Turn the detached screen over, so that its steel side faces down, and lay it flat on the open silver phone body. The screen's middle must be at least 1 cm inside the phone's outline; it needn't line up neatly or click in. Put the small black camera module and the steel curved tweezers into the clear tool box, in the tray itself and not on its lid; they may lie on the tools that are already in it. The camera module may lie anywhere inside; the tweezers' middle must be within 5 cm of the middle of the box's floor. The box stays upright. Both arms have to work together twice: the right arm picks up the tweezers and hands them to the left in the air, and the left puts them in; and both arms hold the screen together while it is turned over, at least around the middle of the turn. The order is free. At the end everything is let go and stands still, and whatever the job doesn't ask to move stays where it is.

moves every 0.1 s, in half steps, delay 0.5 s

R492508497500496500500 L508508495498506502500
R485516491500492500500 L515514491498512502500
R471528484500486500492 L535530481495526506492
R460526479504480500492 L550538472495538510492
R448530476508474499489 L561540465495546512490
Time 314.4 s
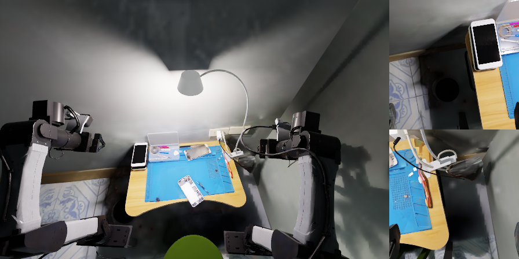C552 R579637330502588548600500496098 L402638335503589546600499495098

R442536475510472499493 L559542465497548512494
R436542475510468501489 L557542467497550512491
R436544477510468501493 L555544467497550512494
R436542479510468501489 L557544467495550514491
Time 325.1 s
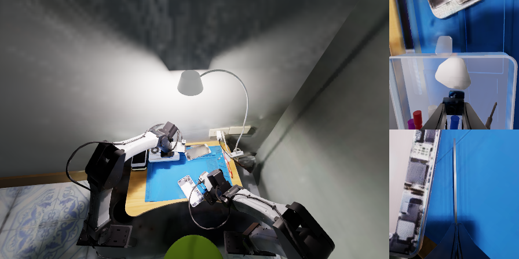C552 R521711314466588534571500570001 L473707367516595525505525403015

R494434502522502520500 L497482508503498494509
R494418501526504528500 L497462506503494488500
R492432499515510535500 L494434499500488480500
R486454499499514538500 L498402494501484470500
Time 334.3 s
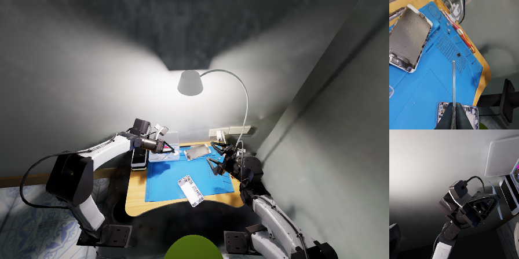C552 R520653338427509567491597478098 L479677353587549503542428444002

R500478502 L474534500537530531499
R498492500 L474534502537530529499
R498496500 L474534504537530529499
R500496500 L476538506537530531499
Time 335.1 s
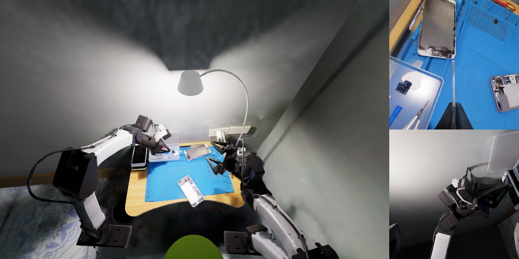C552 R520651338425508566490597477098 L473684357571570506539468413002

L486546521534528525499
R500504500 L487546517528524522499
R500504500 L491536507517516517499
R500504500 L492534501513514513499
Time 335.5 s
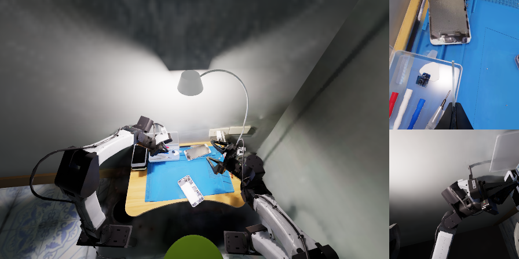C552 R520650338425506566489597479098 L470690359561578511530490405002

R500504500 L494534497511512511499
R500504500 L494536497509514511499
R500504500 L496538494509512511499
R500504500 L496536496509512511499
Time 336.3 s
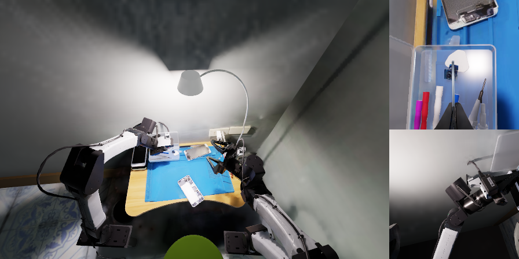C552 R520650338425506566489597479098 L467696366551583522514517402002

R500504500 L499520484496504502499
L498520482496504502499
L498520482496504502499
L499516484
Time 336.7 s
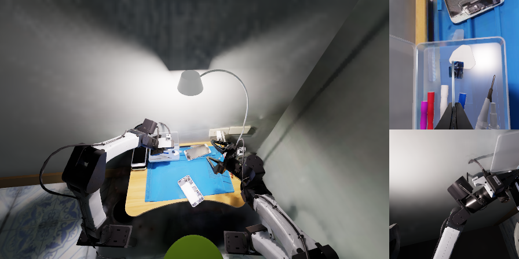C552 R520650338425506566489597479098 L467699367548584524509523403002

L499508490
L500504496
hold
hold
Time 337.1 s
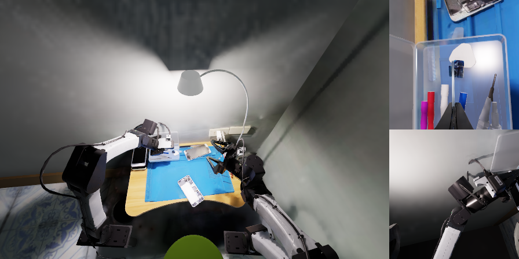C552 R520650338425506566489597479098 L467700367548584524508523403002

hold
hold
hold
L502506500
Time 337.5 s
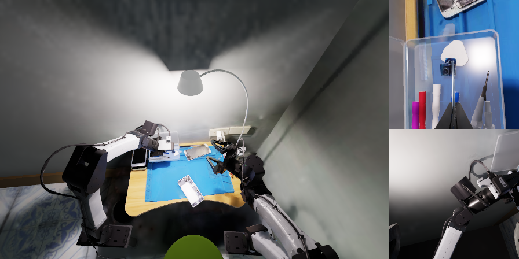C552 R520650338425506566489597479098 L467701365548585523507523403002

L502512500
L502524500
L504534502
L504532502500502500499
L504524504
L504508506
L504500506
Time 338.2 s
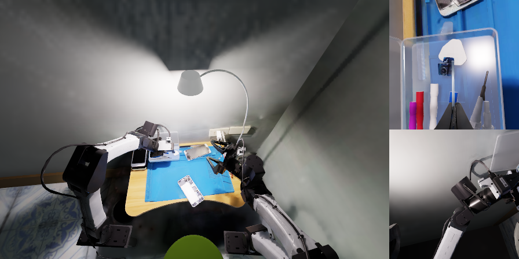C552 R520650338425506566489597479098 L467703365547585523506522403002

L504496504
L502498502
L502498502500500498514
L502498500500500498513
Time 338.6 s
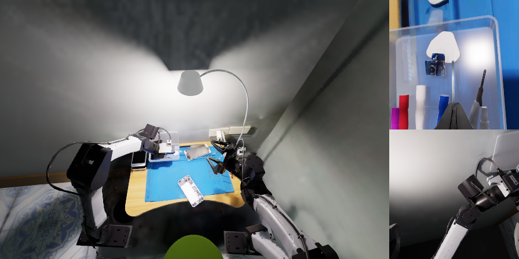C552 R520650338425506566489597479098 L467708365547586521506521402002

L502498500500500498510
hold
hold
hold
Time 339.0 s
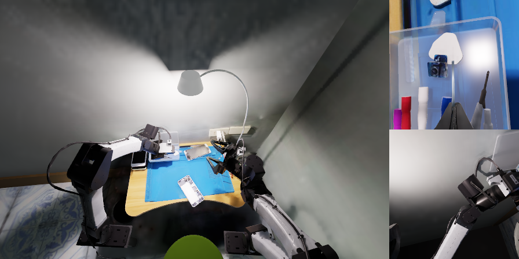C552 R520650338425506566489597478098 L467708365547585522506522403003

L502486500502500498500
L500472500506500498500
L502446500512500495500
L502418502517500493500
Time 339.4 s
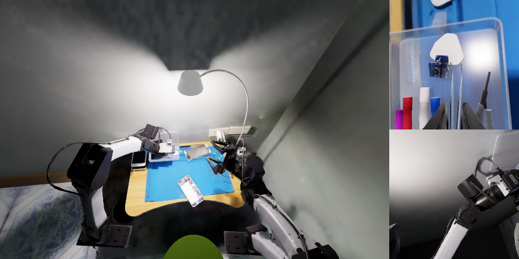C552 R520650338425506566489597478098 L467708365547585522506522403014

L532406501515494489519
L560408501509488487519
L562432499501486490510
L568450502493478491520
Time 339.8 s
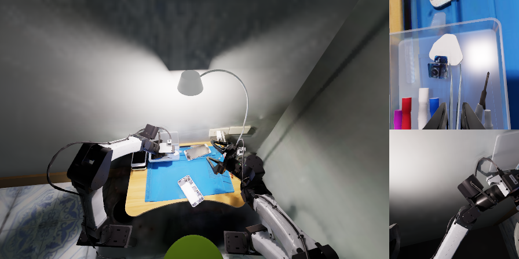C552 R520650338425506566489597478098 L467708365548585522506522403014

L567460508487472493519
L575472508483466493510
L553486508484472495500
L553504506480472498519
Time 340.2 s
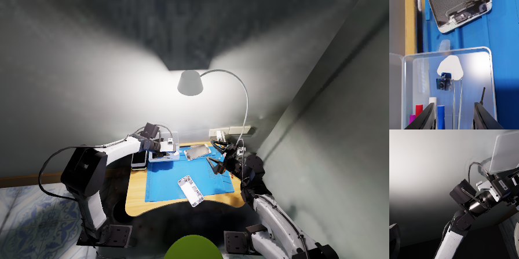C552 R520650338425506566489597478098 L472700363551582525507526404032

L555508513478470498519
L564506521480468498511
L562512525482472496513
L549518528484474497512
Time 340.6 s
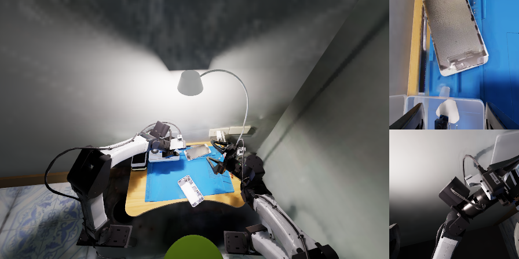C552 R520650338425506566489597478098 L486694363554580525515521403051

L531520535488476499507
L517512531492480501500
L510506527494484501512
L512502527496486500511
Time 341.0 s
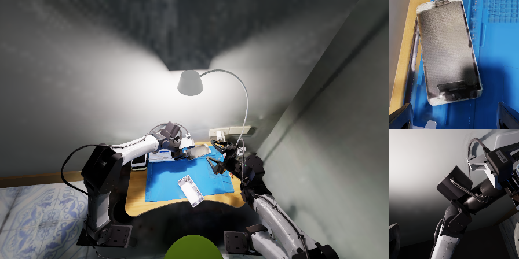C552 R520650338425506566489597478098 L496697363553582522524510404072

L514500529498488500506
L512504525498488500500
L510504519498490500500
L512502519498490500500
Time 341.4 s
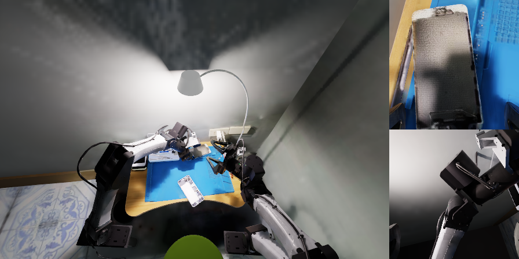C552 R520650338425506566489597478098 L502702366552583520532502405084

L514500519498490500500
L516500521500492500500
L509496515500492500500
L505494514500494502500
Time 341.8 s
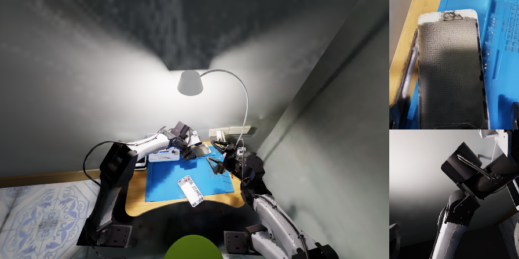C552 R520650338425506566489597478098 L504704368552583520535500406092

L501492512500494502500
L501490512
L501492510
L501492510
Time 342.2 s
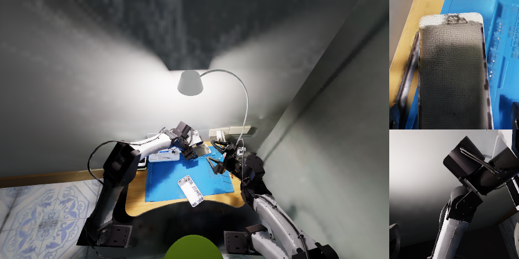C552 R520650338425506566489597478098 L506706370553583519537498407092

L501494510
L499496506
hold
hold
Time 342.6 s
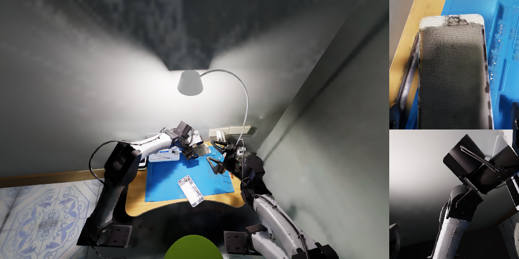C552 R520650338425506566489597478098 L506706370552583519537498407092

hold
hold
hold
L506510501
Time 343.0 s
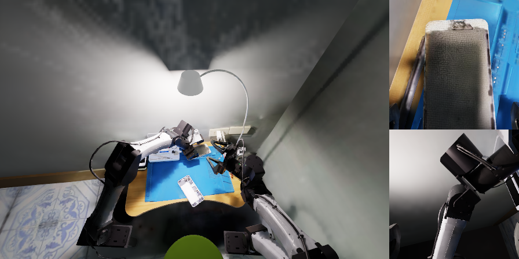C552 R520650338425506566489597478098 L507705371552583521539498408092

L510518503
L510516503
L510514505502498498500
L509508509504498496500
L509506511506498496500
L509512511506498498500
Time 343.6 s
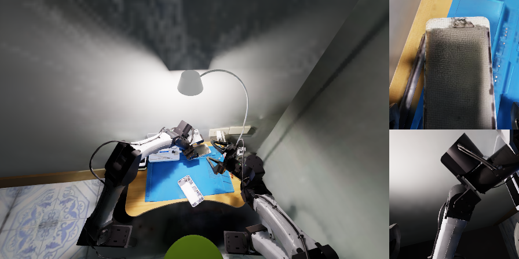C552 R520650338425506566489597478098 L506705371551584520540498408092

L507512507
L504516504
L502514504
L502512504
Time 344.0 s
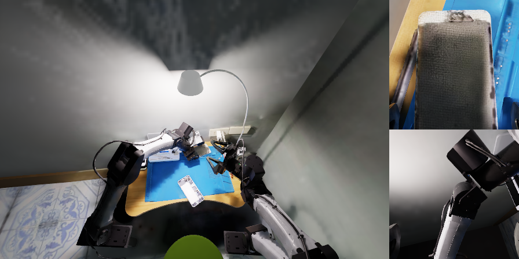C552 R520650338425506566489597478098 L507709371550584520540498408092

L500512502
L498512500
L498510498
L498510498
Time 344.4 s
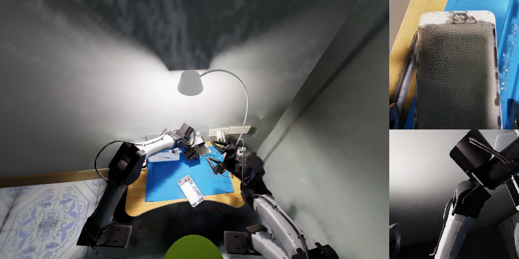C552 R520650338425506566489597478098 L508710371550584521540499409092

L498510498
L498508498
L498504500
L498504500
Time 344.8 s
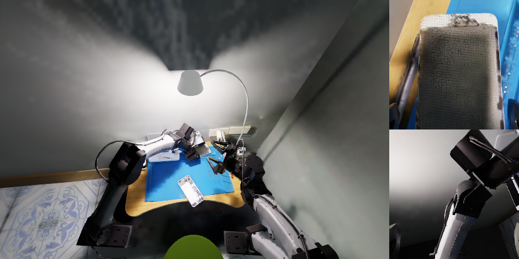C552 R520650338425506566489597478098 L509710372551583522540499409092

L498504498
L498504498
L496504498
L496504496
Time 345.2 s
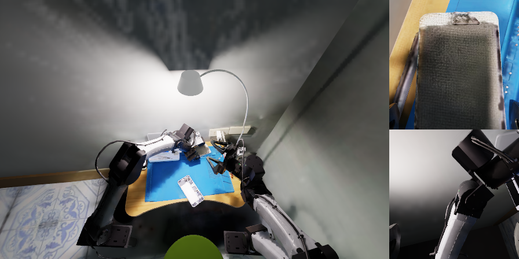C552 R520650338425506566489597478098 L509711372551583522541499409092

L496504498
L496504498498500500460
L496504498498500500460
L496504498498500502460
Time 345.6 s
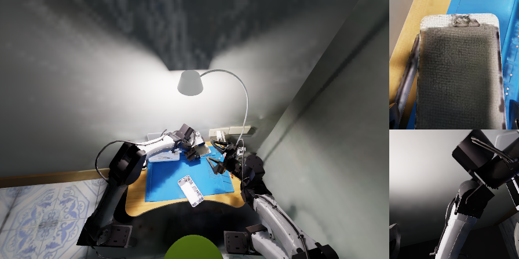C552 R520650338425506566489597478098 L509711372552583522541499409092

L497504492496502502460
L495504492496502502460
L497504492496502502460
L498504494
L498504494
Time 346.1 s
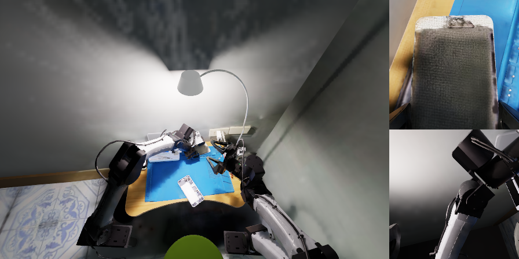C552 R520650338425506566489597478098 L509711373552582523541500409071

L498502496
L498502496
L498502496
L498502496
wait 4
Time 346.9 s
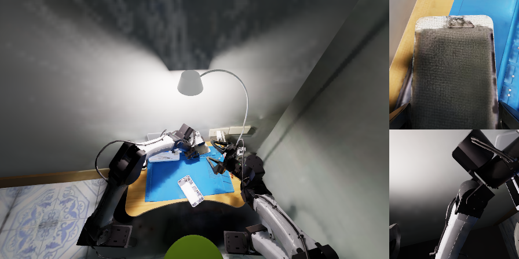C552 R520650338425506566489597478098 L509711373552582523541500409071

hold
L504492498502498500490
L508480495504498498490
L511458493506498496490
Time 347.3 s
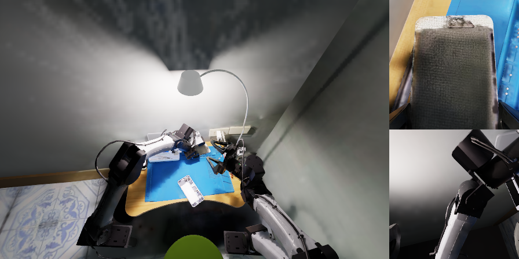C552 R520650338425506566489597478098 L509711372552582522540499408071

L517438487507498493490
L514414471507494489490
L511390461505490486490
L512388473507488483490
L508374481508482477490
L503366484510478473490
L496362472506476473490
L489354483503472470490
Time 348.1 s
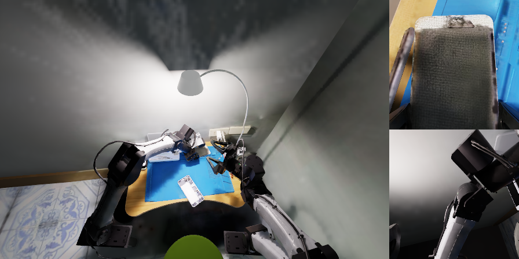C552 R520650338425506566489597478098 L508710367550584519540497408071

L481354492501468466490
L476368498501470468490
L464378507497468466490
L453382516495466466490
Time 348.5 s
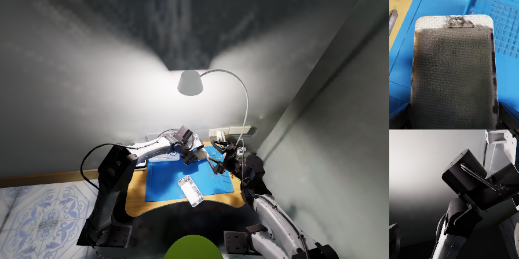C552 R520650338425506566489597478098 L505703359550585516545491411071

L456392520495470466490
L453388518495470466490
L455386514495470466490
L461392509497474468490
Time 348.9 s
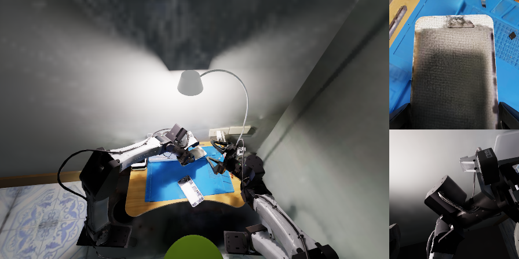C552 R520650338425506566489597478098 L500691353552583518555483418071

R489496507500502504500 L455388510497472468490
R475494514501504508500 L451388510497472468490
R473492518503506510500 L455396510497474470490
R458478530506510520500 L455398508497474470490
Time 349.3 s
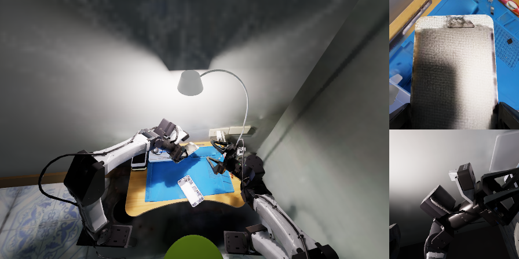C552 R520650338425506566489597478098 L489683354555581518566471431071

R447464541511514529500 L456398506497474470490
R440458547513516533500 L454398506497474470490
R440444553517520539500 L453392508499474470490
R443422557522524542500 L455388508500474472490
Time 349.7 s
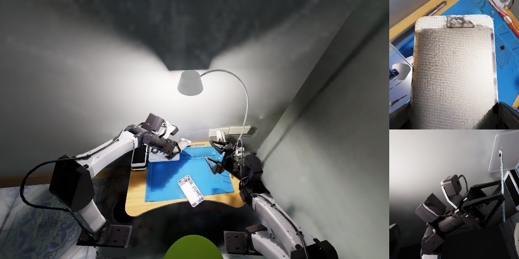C552 R518651339425507565489597477098 L480674354559579519572460444071

R441410557526524546500 L459384510502474472490
R442410555524524546500 L471370511504474472490
R444416555522524548500 L481362508504474472490
R446422553520522546500 L488360505504474472490
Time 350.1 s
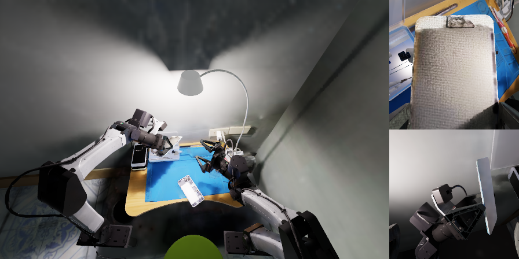C552 R507656343426504567482595475098 L470668354561577519576449460071

R442430547518522547500 L494362502504476474490
R439438541516520547500 L498364500504476474490
R437444535516520545500 L502366500504476476490
R436450527514518541500 L504384500506480479490
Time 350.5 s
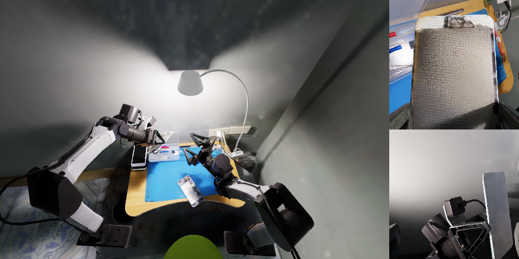C552 R494652351432489572467593483098 L462661354563575520577441477071

R439454519511516537500 L502406502506484481490
R445460513509514531500 L502424504509486485490
R460470507506512526500 L502436506511490487490
R471472511504508518500 L503440512515492489490
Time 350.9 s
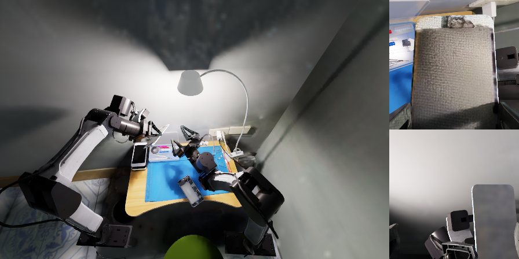C552 R482646358441472576450587493098 L461648354566572523575434490071

R477474512501506512500 L505444514519496488490
R479472514501504508500 L505446516521496488490
R475480510 L506448518521498490490
R474486506 L507450513519498490490
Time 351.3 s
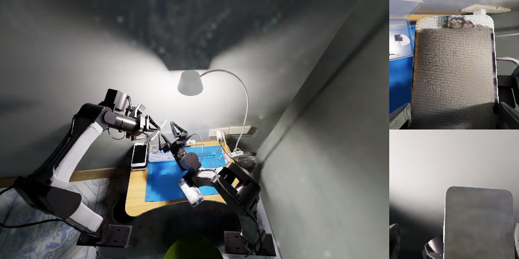C552 R470642361452460578438578501098 L461640352567570524573431499071

R472484504 L507454511519498490490
R470488503 L507462507517500493490
R466490503 L504470504513500493490
R466494503 L504480502510502495490
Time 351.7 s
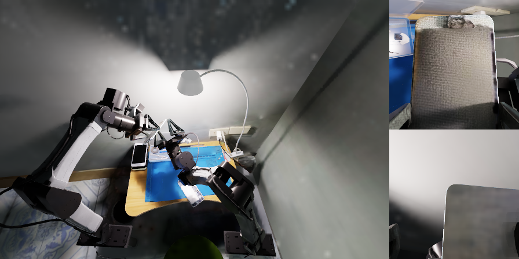C552 R467639362457457579434575504098 L460639352567570525572431501071

R470498505 L502492502
R476504504
R480508504 L498504502
R482510504 L498504502
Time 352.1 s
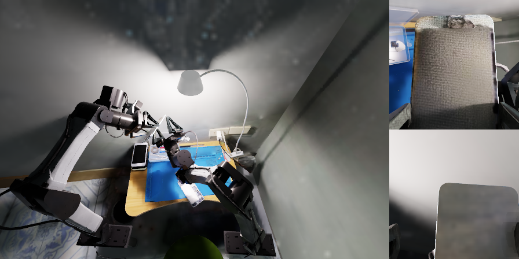C552 R466636363459456579432573506098 L460635354569567529570429499071

R482508504 L498506500
R482508504 L498506500
R486506503 L498506500
R492504501 L498504500
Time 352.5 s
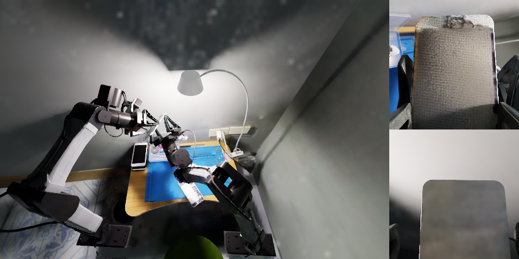C552 R464634363458455579432573505098 L461633354570564531568427496071

hold
hold
hold
hold
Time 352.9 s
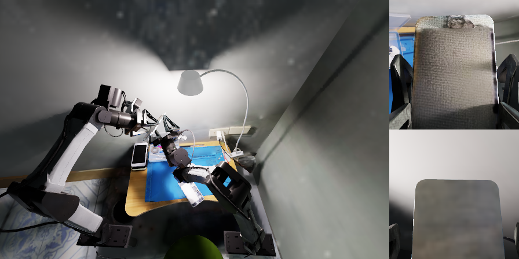C552 R462635364458456579432573505098 L461633354570564531568427496071

hold
hold
R502496500502500500490
R506496499500500500490
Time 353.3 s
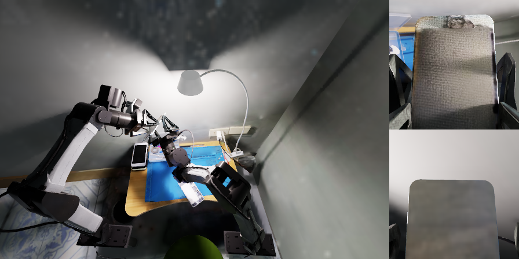C552 R462635364457457579433574504098 L461633354570564531568427496071

R506496499500500500460
R506496498500500500460
R504498498500500500460
R504498498500500500460
R504498498500500500460
R504498498500500500460
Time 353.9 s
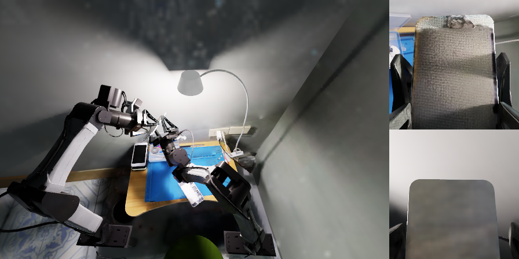C552 R462635364457457579433574504080 L461633354570564531568427496071

R504498498
hold
R504498498
hold
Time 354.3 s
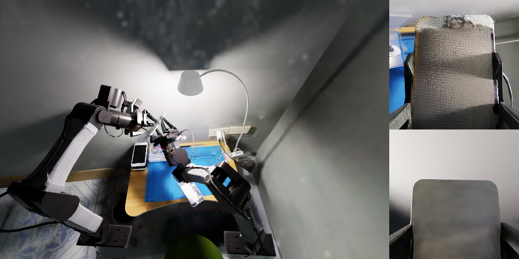C552 R462635364457457579433574504071 L461633354570565531569427496071

hold
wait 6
R510498499497496492490 L512500499498496494490
R520498498495492486490 L524500498495492486490
R536498497492484473490 L540498499492486475490
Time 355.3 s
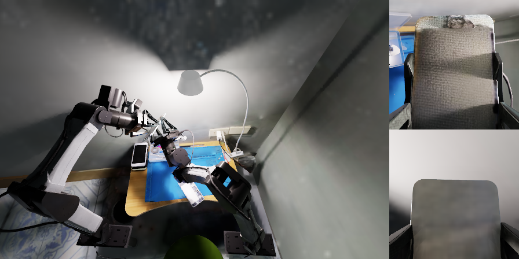C552 R462635364457457579433574504071 L461633354570565530569427496071

R542492496491478465490 L550494502491478465490
R548490496488474459490 L558492503491474461490
R548492498488472457490 L561492505490472459490
R550494500488472457490 L563492509490474457490
R552498500488474457490 L563496509490474457490
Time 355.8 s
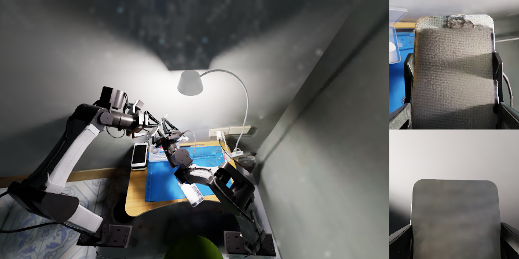C552 R465636363455461580436577502071 L463634353572563529566425499071

R552500498490474457490 L565500509490474457490
R554500495490474455490 L565500507492474456490
R554498493492474455490 L565498505494474456490
R554496493492474455490 L565498505496474454490
